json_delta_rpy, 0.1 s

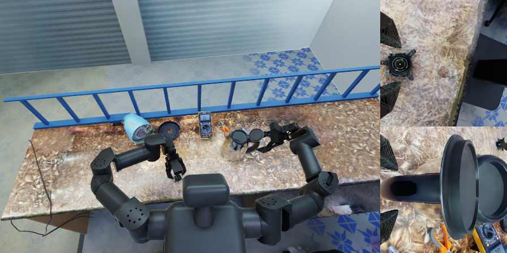R 485 -353 94, 6 67 -74, 100 -7 2, 62. L 323 127 28, -28 -10 -96, -33 94 0, 54. Camera -121 29 1226, 56 1 -83, -2 -100 -3

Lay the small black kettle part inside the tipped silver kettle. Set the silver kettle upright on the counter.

{"right": {"position": {"x": -0.3, "y": 1.0, "z": -0.6}}, "left": {"position": {"x": -0.2, "y": -0.3, "z": -0.6}}}
